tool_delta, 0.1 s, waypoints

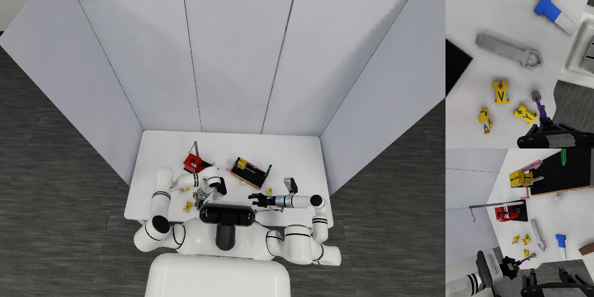R 155 1251 392, -79 57 21, 48 80 -37, 46. L -140 1354 403, -30 95 -7, 23 0 -97, 5. Camera 1458, 0 88 48, 100 0 0

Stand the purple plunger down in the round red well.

R501501500501499500499 L495500486500500500495
